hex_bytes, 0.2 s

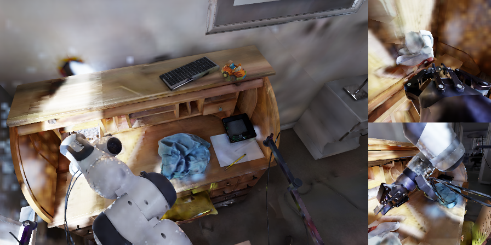R -507 955 522, -70 66 28, -71 -67 -19, 22. Camera 1334, 0 80 60, 100 -1 0

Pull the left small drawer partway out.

800800800800800800FFF
